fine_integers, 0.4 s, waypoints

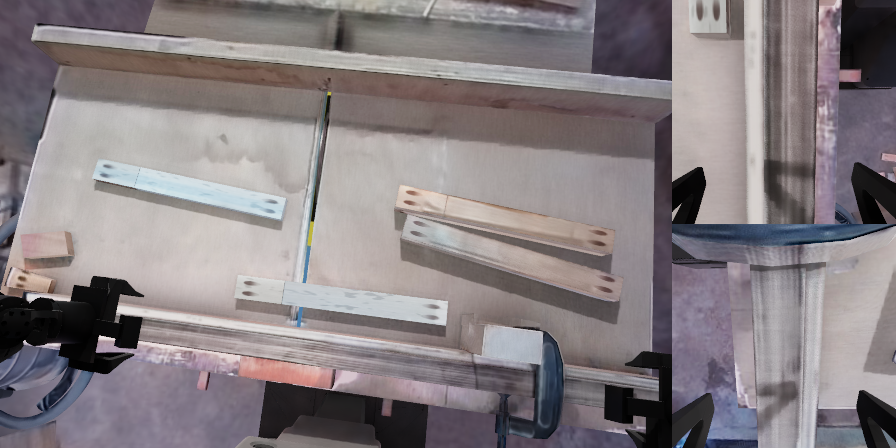R 225 -440 170, 0 18 -98, 100 -2 0, 89. L 246 325 165, 0 -35 -94, -100 2 -1, 89. Camera 294 -47 925, 19 8 -98, 11 -99 -6
22498,-43994,16962,-21466,-21074,-1883,8914,24567,32472,16481,20116,-20487,3638,8907

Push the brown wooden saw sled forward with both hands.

22852,-44213,12108,-21518,-21058,-1831,8914,24279,32185,11912,19999,-20470,3700,8960
